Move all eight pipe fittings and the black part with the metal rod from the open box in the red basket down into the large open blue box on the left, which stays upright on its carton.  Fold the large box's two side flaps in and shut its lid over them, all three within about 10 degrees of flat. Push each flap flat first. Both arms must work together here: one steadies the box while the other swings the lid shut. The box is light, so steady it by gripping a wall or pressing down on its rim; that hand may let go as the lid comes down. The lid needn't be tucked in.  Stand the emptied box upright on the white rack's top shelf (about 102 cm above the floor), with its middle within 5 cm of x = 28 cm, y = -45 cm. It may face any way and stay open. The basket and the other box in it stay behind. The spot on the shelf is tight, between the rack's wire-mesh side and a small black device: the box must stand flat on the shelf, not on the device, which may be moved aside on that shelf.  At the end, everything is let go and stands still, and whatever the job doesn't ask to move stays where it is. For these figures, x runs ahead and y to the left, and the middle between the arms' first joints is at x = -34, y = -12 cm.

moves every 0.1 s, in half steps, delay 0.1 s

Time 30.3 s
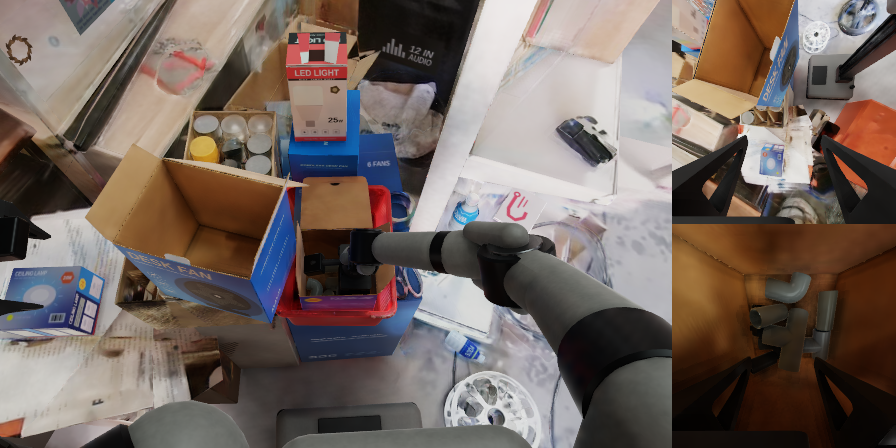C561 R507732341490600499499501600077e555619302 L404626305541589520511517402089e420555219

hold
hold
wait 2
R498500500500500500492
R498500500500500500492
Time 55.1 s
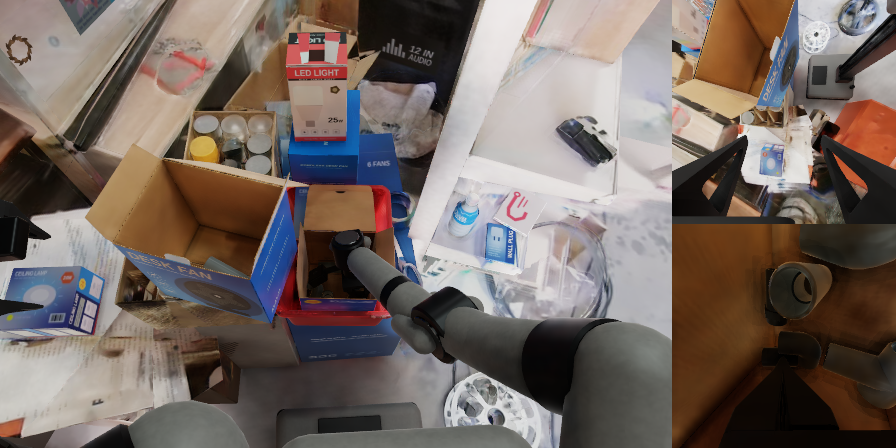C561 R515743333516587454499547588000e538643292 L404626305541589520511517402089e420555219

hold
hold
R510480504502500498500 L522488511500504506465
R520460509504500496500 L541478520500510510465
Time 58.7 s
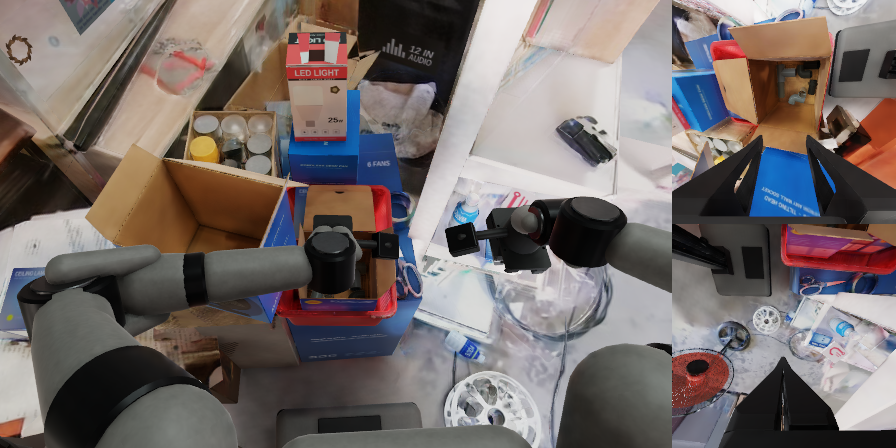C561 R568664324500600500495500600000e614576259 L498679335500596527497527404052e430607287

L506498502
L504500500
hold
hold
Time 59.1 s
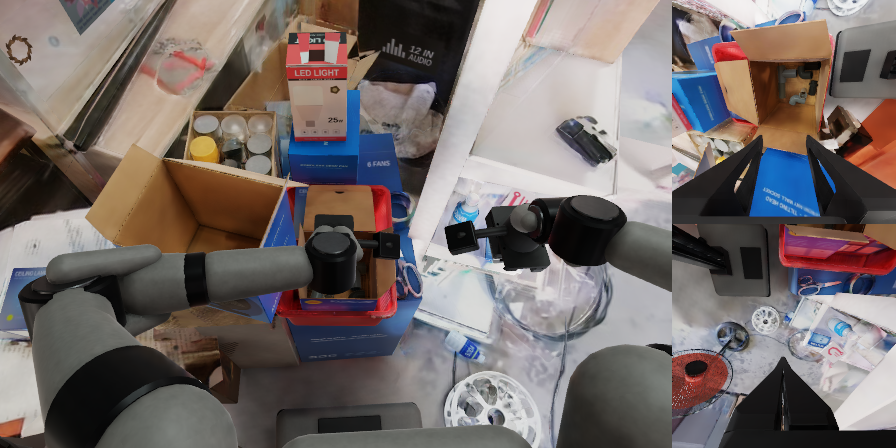C561 R568663324500600501495499600000e614576259 L498679336501596528497528404052e430607287

Le494528490
Le491554478
L500504490e491568470
L494506490e494570466
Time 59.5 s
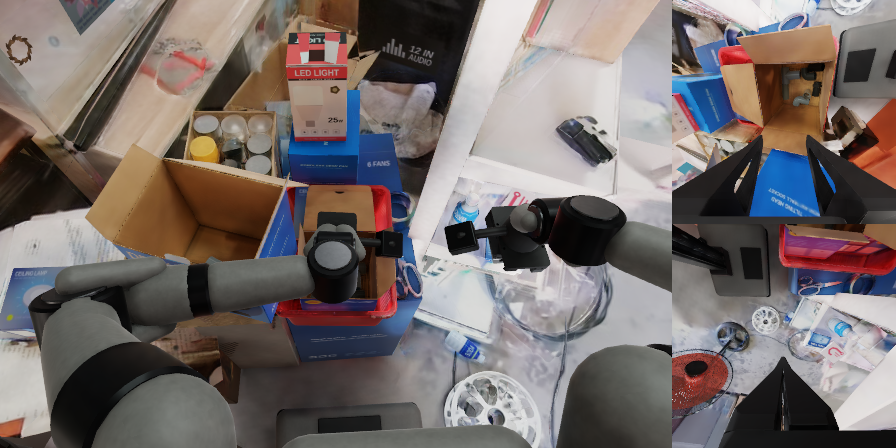C561 R567663324500600501495499600000e614576259 L499678337501595530495530405052e430613285

L497506488494498498500e496576462
L505510478490500496500e500582456
L501518472488498497500e506588452
L497514476488498499500e511592446
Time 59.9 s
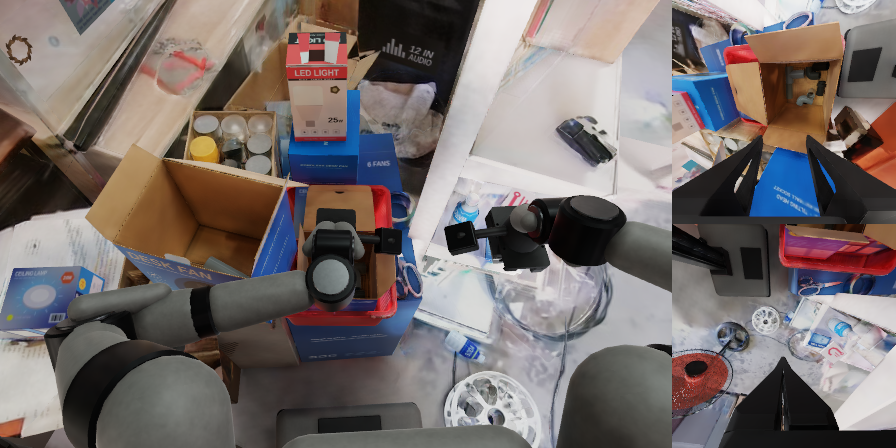C561 R567663324500600501495499600000e614576259 L499678338501595531495531405052e430623280

L494504490e517602439
L494502494
L495508488
L494504490e514562461
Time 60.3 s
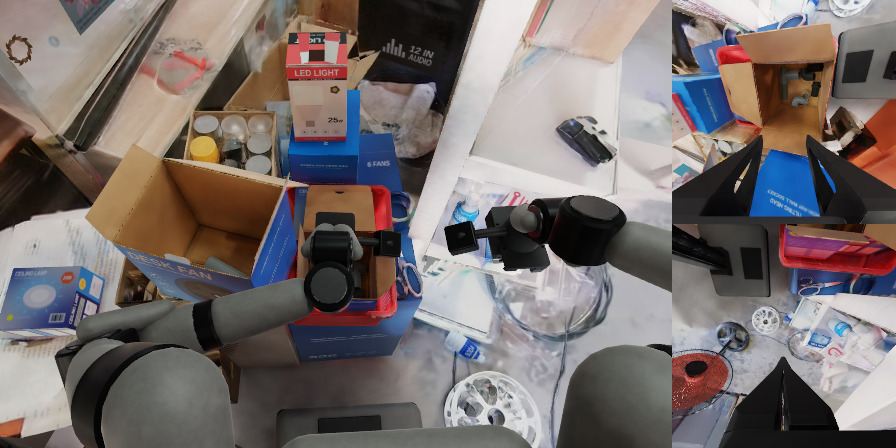C561 R567663324500600501495499600000e614576259 L499679337502596529496529404052e430630276

L496500496e514562461
L496506490
L499506486
L494500494
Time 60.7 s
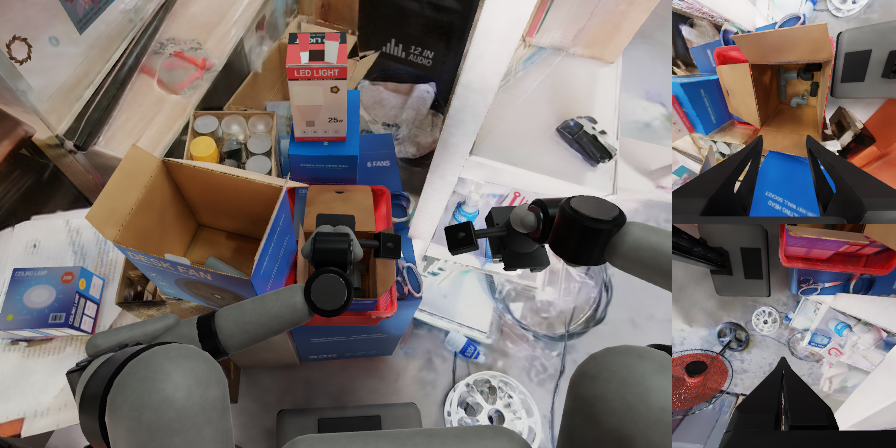C561 R567663324500600501495499600000e614576259 L499680336502596528495528404052e431635273

L494498498
L496500500
hold
hold
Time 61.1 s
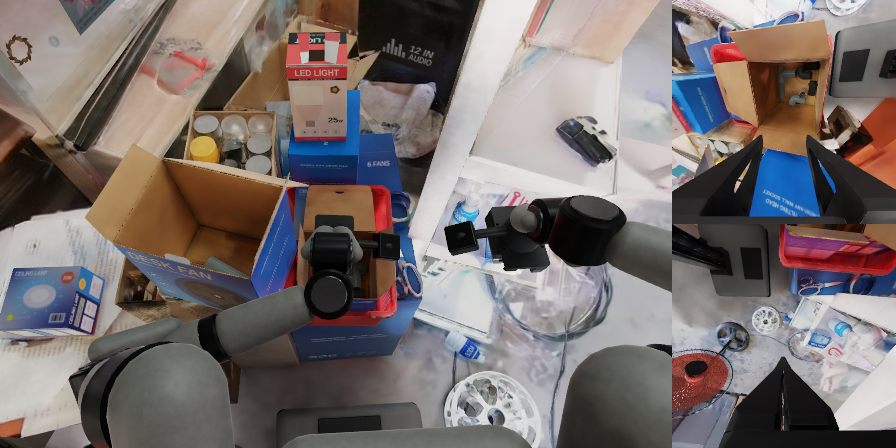C561 R567663324500600501495499600000e614576259 L498680336501596527496527404052e431636272

hold
hold
hold
hold
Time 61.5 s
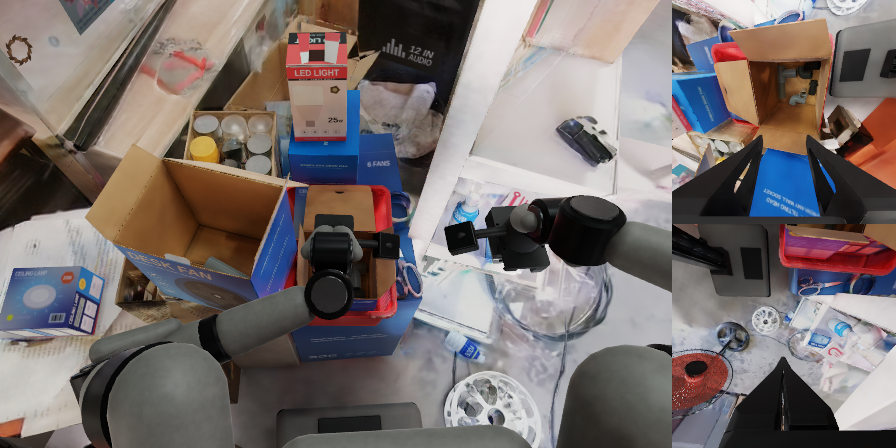C561 R567663324500600501495499600000e614576259 L498679336501596527496527404052e432637272

L496524500498498500500
L492546502498496498500
L490568506496496500500
L486578507494496502500e506506498
L490554508e502492510
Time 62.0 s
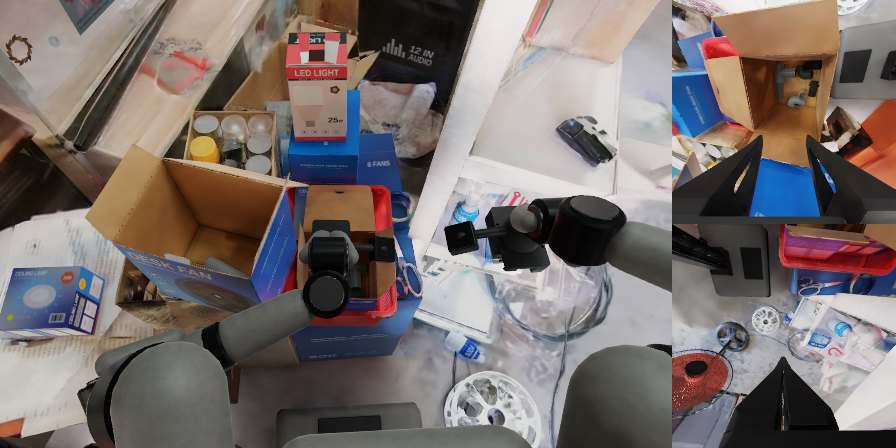C561 R567663324500600501495499600000e614576259 L497688337501597525498525403052e433641269

L487548511498496504500
L483558519500496504500
L485558511
L492564500494498504500
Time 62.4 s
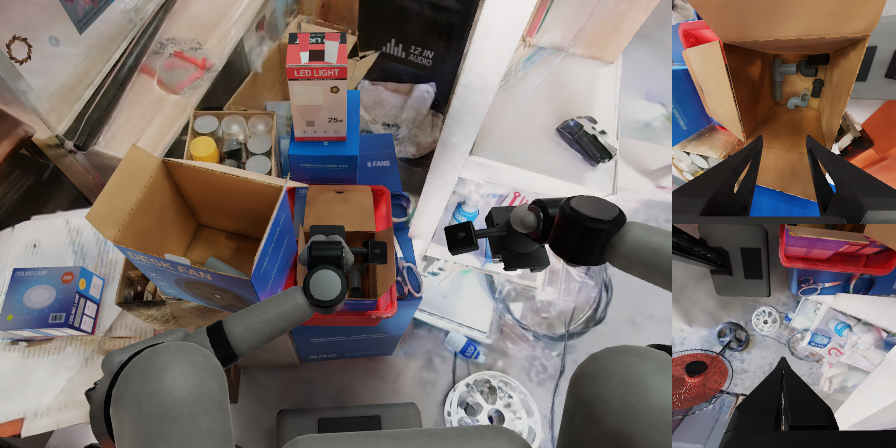C561 R567663324500600501495499600000e614576259 L494699340499597524500524403052e435642270

L492568506492496506500e522514505
L490558508494496506500e520510507
L492556504494498502500
L492562504494500500500
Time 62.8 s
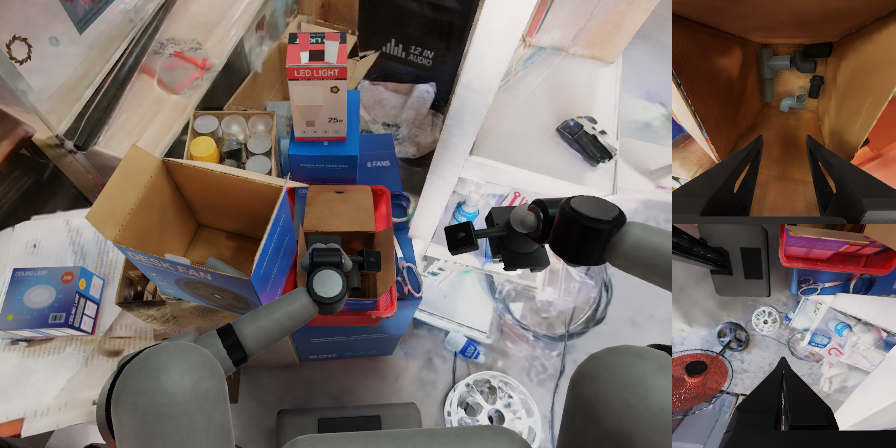C561 R567663324500600501495499600000e614576259 L493711340495598519500519402052e438645269

L490554496494500502500
L494548492494502498500
L498544500494502494500
L492544502494500496500
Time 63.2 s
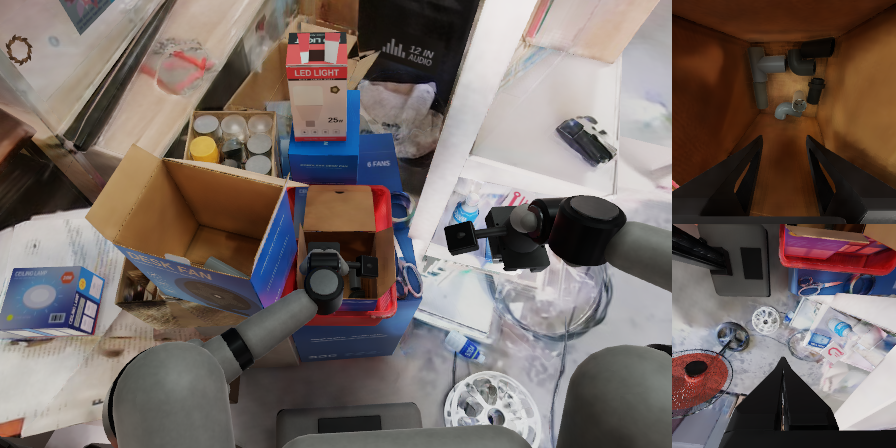C561 R567663324500600501495499600000e614576259 L492720340497599515499515401052e441648268

L498540494492502496500
L506532492494502496500
L502524498496500496500
L502522498496500496500
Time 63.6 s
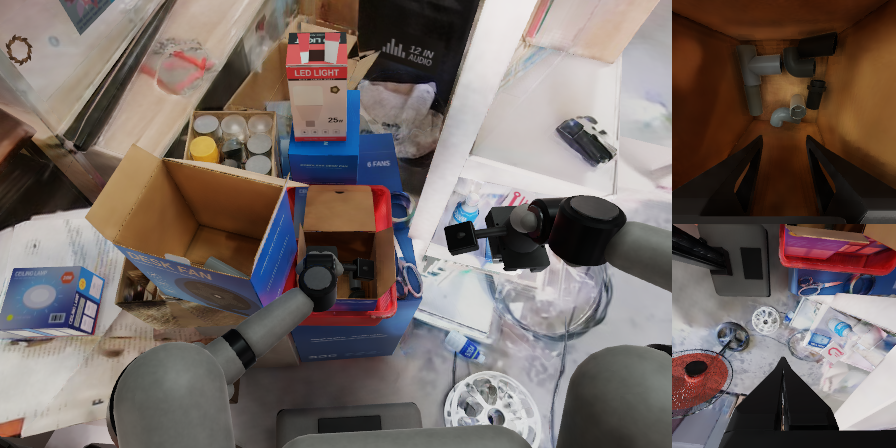C561 R567663324500600501495499600000e614576259 L492727340500599511498511401052e443650267

L500514498
L502512496496498500500
L504514494
L504516492494498498500
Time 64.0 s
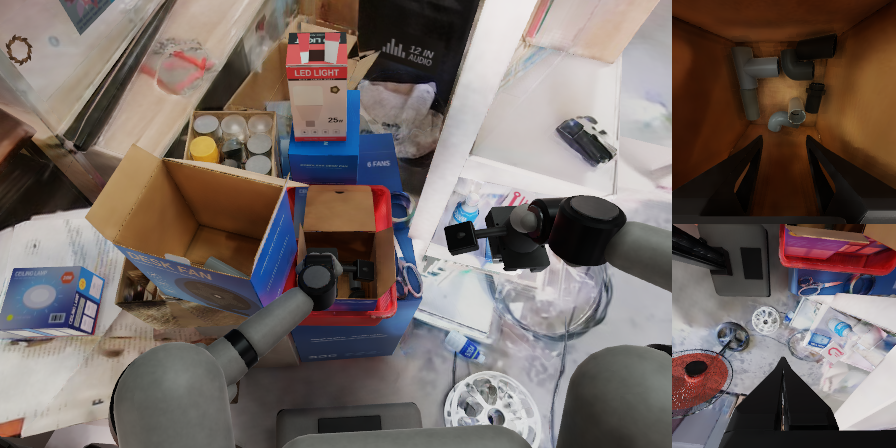C561 R567663324500600501495499600000e614576259 L492729340501600509499509400052e444651267

L502516490494500498500
L500512492
L498508496
L500504498
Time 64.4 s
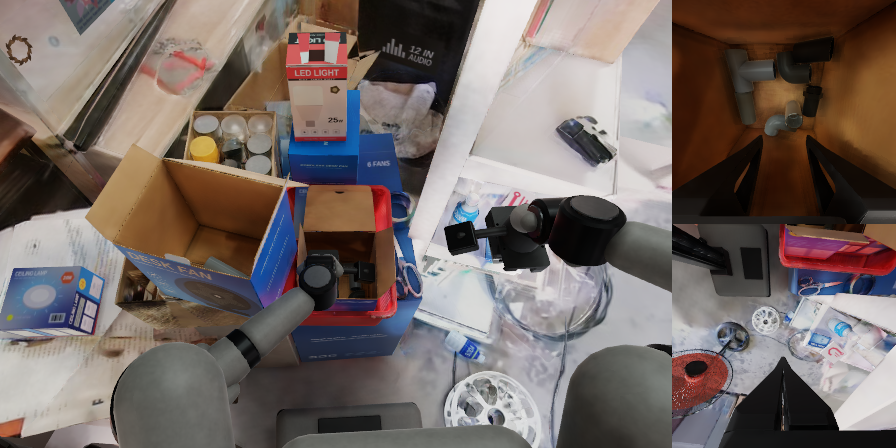C561 R567663324500600501495499600000e614576259 L493731339502600507499507400052e445651267

L498504498
L498504498
L498504498
L498504498
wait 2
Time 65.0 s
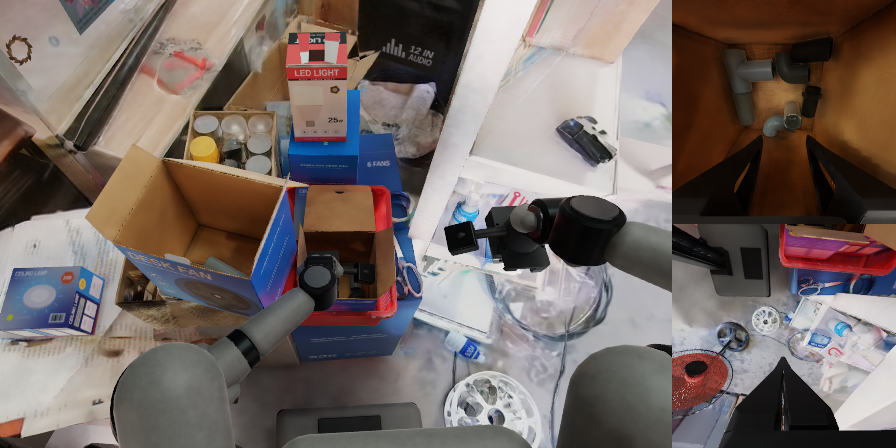C561 R567663324500600501495499600000e614576259 L493731338502600506499506400052e445651267

hold
L502508496496496502500
L506514492492494504500
L506516492492494504500
L504516494494496502500
L500514498
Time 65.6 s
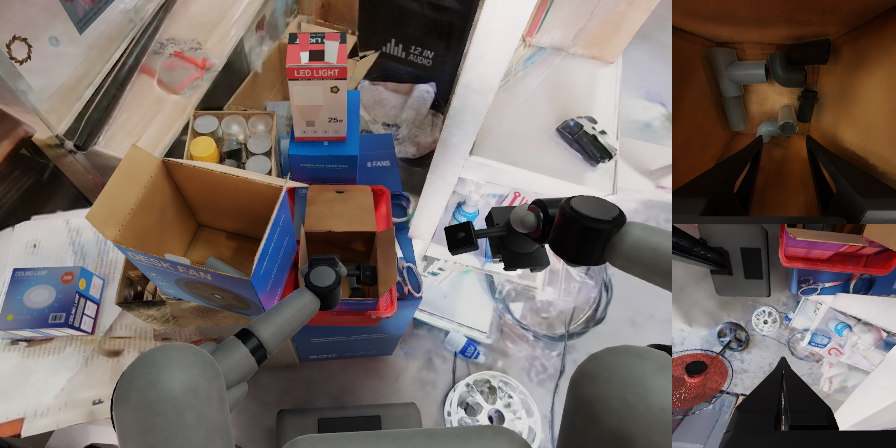C561 R567663324500600501495499600000e614576259 L494734337501600501502501400052e448652268

L498516498
L498516500
L500516500
L502510502
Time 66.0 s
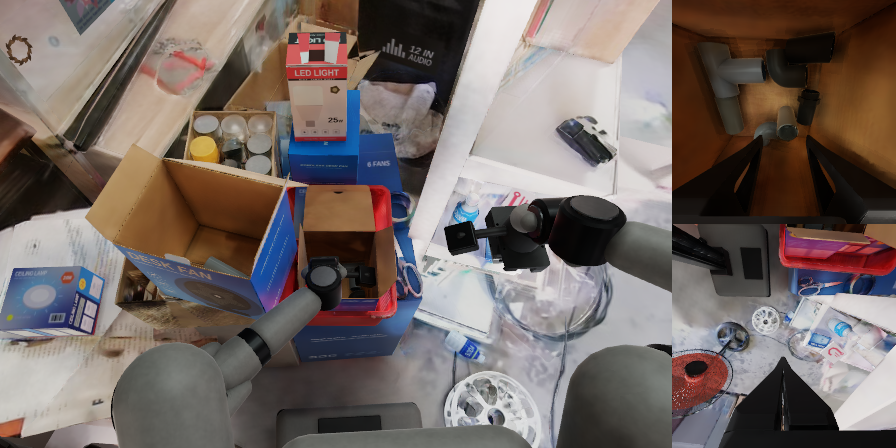C561 R567663324500600501495499600000e614576259 L493737336500600500503500400052e449653269

L502508502
L502512504
L502510502
L502510502
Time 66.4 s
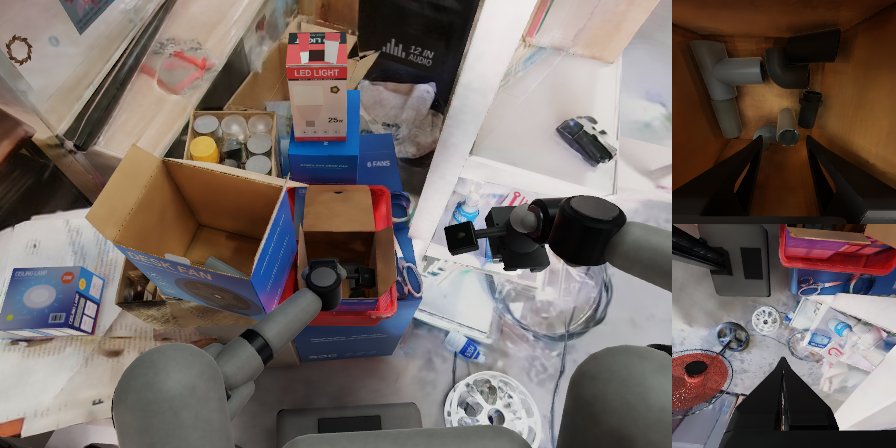C561 R567663324500600501495499600000e614576259 L493739337500600500503500400052e450653269

L500512504
L500510502
L500504500502502500492
L502500502502502500492
